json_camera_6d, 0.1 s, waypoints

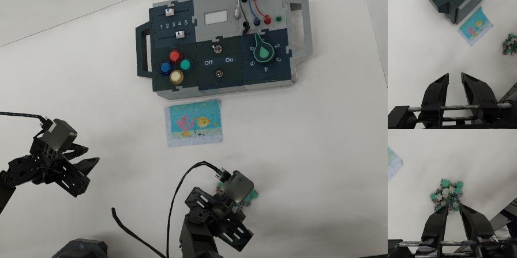R 84 180 826, 42 -2 91, 74 58 -34, 24. L -235 62 824, 49 -17 85, 73 61 -30, 30. Camera 859, -29 -7 -95
{"right": {"position": [0.084, 0.180, 0.826], "rotation": [0.520, -0.813, -0.261, 0.741, 0.582, -0.336], "gripper": 0.024}, "left": {"position": [-0.235, 0.062, 0.824], "rotation": [0.468, -0.774, -0.427, 0.734, 0.609, -0.298], "gripper": 0.030}}

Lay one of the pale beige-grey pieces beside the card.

{"right": {"position": [0.087, 0.185, 0.829], "rotation": [0.484, -0.833, -0.270, 0.756, 0.553, -0.351], "gripper": 0.023}, "left": {"position": [-0.235, 0.062, 0.824], "rotation": [0.475, -0.771, -0.425, 0.736, 0.612, -0.288], "gripper": 0.030}}
